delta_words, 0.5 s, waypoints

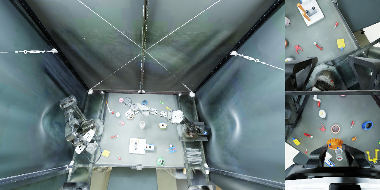R -56 1026 305, -18 98 7, 76 9 65, 49. L -316 918 53, 29 95 -14, -52 3 -85, 64. Camera 1252, 3 90 43, 100 -3 0

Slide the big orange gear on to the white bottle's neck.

R right 35 down 5 near 19 tipaway 8 ccw 31 tipright 14 close 10 L right 0 tipaway 0
